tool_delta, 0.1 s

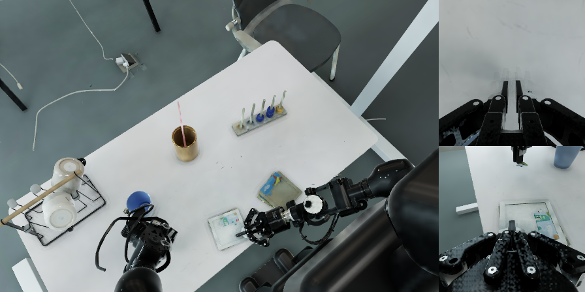R 67 1087 156, -83 49 -26, -29 0 96, 0. L -169 1069 103, 0 100 -1, -55 0 -84, 12. Camera 1108, 0 92 40, 100 0 0

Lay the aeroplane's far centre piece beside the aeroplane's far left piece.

R500500500500500500500 L515471494500499485501
